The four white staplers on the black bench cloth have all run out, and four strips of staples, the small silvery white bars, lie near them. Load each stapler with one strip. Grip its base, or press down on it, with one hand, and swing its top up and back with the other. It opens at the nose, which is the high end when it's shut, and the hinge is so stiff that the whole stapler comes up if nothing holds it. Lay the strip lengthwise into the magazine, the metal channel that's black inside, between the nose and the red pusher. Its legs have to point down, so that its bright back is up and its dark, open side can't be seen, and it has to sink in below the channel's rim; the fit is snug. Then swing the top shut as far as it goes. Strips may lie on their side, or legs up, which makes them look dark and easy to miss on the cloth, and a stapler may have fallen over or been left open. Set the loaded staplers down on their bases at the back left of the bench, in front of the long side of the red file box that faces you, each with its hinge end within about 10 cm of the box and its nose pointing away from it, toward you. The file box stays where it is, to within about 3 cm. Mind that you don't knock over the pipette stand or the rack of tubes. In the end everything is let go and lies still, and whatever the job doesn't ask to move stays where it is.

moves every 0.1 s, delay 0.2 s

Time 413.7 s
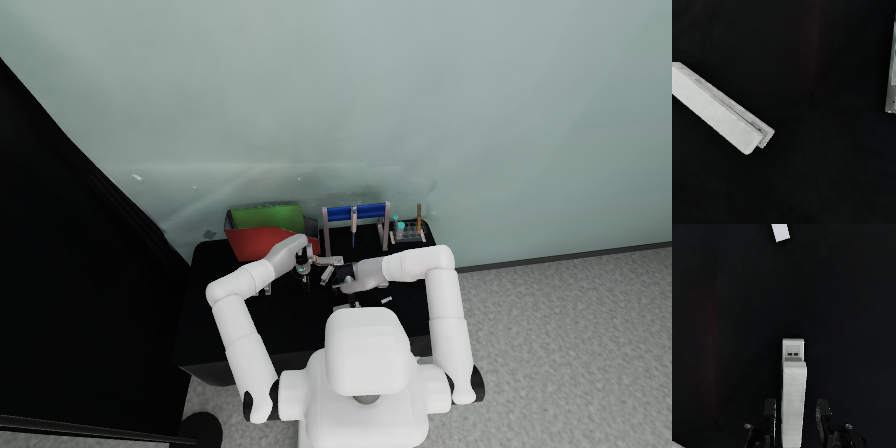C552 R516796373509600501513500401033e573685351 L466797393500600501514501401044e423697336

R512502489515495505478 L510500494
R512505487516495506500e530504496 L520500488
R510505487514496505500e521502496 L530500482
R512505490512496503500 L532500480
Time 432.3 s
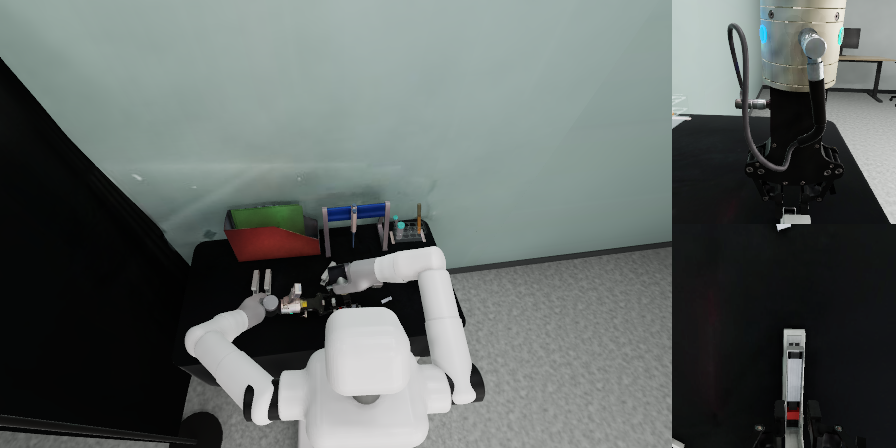C552 R512796372513599502514500401018e566686351 L497792370598517514514500401032e404725314

R507499507500501501500 L500500500500500500469
R514498515500503501500 L500500500500500500469
R522499524501505500500 L500500500500500500480
R525500528501506501500 L500500500500500500481
R523501524501505501500 L500500500500500500481
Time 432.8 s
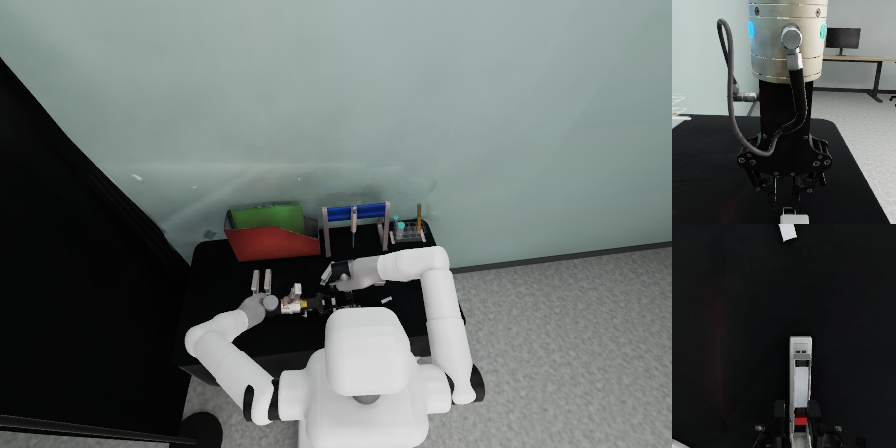C552 R516796377512599501510500401018e568686351 L497792370598517514514500401020e404725314

R524500525501505500500 L500500500500500500481
R524500526500505501500
R527500529501506501500
R527501529501506501500 L503500500499500506490
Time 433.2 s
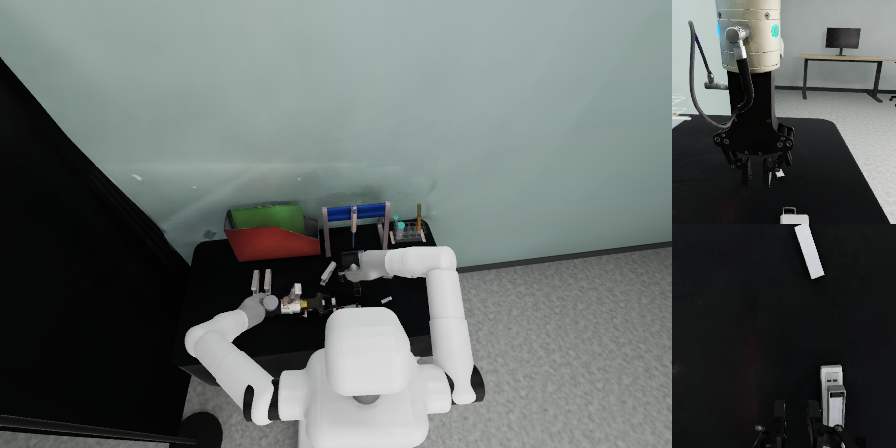C552 R525796387510599500503500400018e573686351 L497792370598517514514500401020e404724314

R526502528500506501500e512511501 L506500500498500511490
R527502527500506500500e512514501 L506500500499500513490
R524503526500506502500 L506501500499500513490
R524502526501506502500 L506501500499500514490
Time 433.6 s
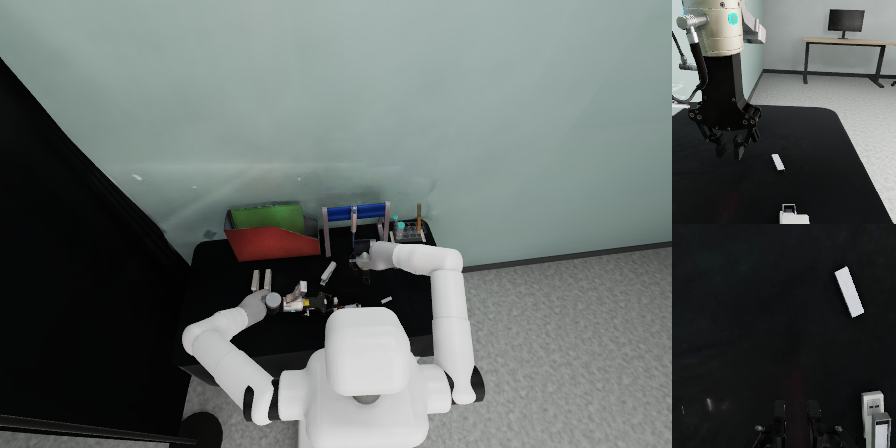C552 R535795399510600500495501400018e576688351 L500792371595529513514500401020e403720315

R524502525501506501500 L506501500499501513490
R523502522500505500500 L507502500498501515490
R522502522500504500500 L509503501498500518490
R513502513 L510504501499500520490
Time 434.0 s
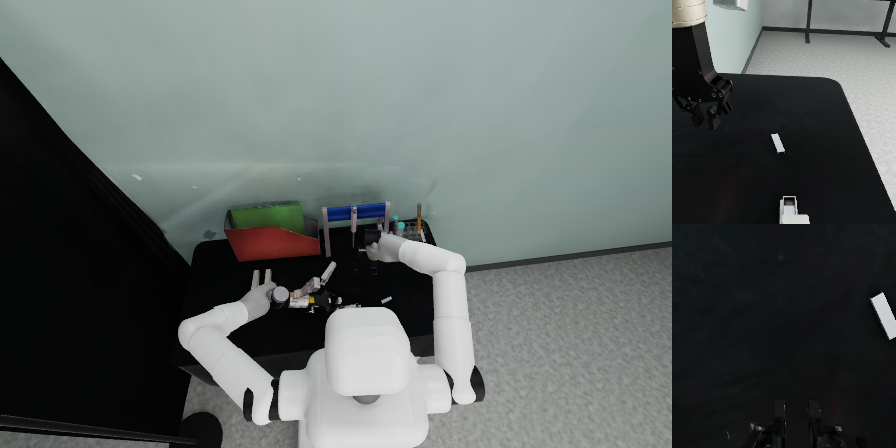C552 R543795409507600500487501401018e578692351 L503792371587547512514499401020e403714317

R505503504 L510504500499501520490
R500503499 L510505500499501520490
R500502499 L510506500499501520490e519492518
R500502499 L510506500498501519490e522495519
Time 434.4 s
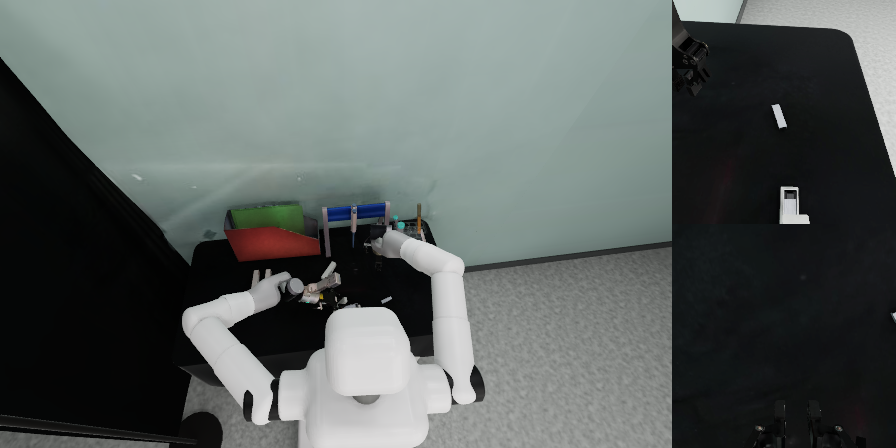C552 R547795413507600500485501401018e578693352 L507795372570570510514500401020e407708323

R500502499 L510507501498501519490
L510508501498501519490
L509508501499501519490
L508508500499501519490
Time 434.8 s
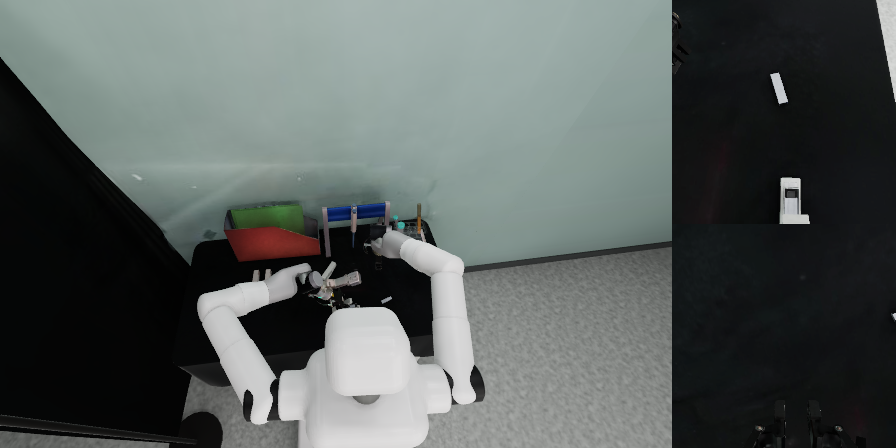C552 R547796413507600500485501401018e578693352 L510798372548588506514499401020e418706331

L508509500499501519490
L506505501499500511490
L506504502500500510490
L501506503499500512490
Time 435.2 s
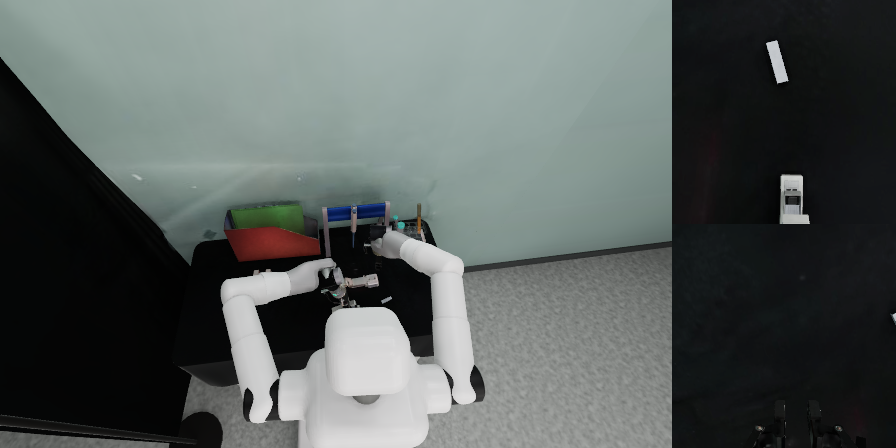C552 R547796413507600500485501401018e578694352 L513801372527596503513499401020e431704339

L505506501499501512490
L503506502499500512490
L503506502500500512490
L503506502500501512490e538490504
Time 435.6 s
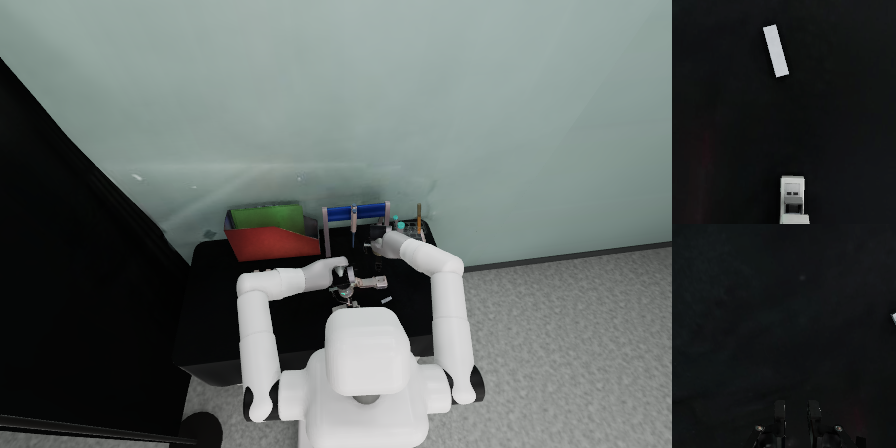C552 R547796413507600500485501401018e578694352 L513804372510600500514499401020e443702343

L502504501500501508490e530489503
L501501502501501504490
L499500502
L499500502
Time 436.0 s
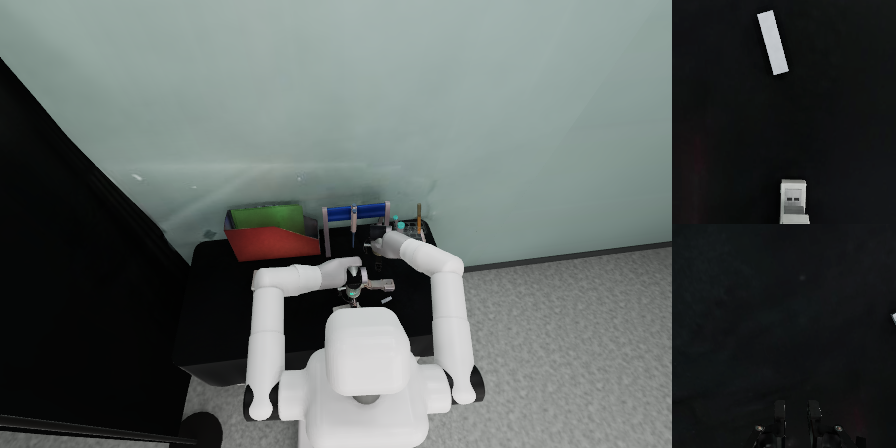C552 R547796413507600500485501401018e578694352 L514806372499600500513500401020e453700344

L499500502
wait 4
L494492503500503500490
L490484505500506500490
L478484511501511500490
L469489516501516500490
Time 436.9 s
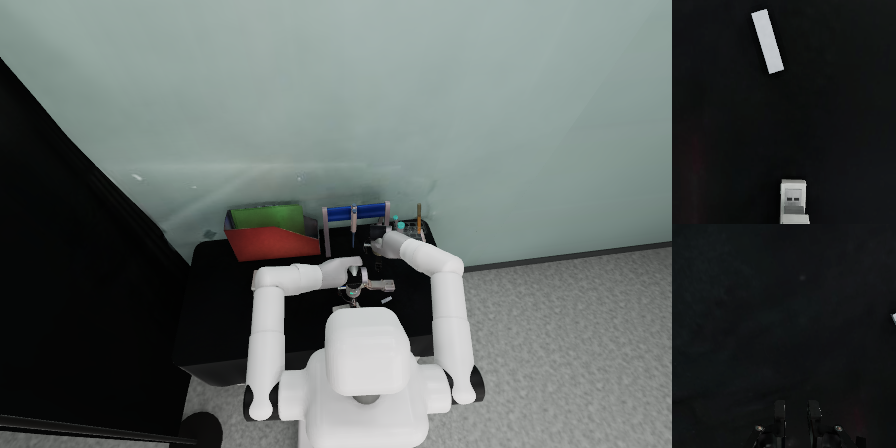C552 R547796413507600500485501401018e578694352 L513803372499600499509499400020e452697344

L462494517501518501490
L462495517501518501490
L462497515500518501490
L462497516501517501490e476497496
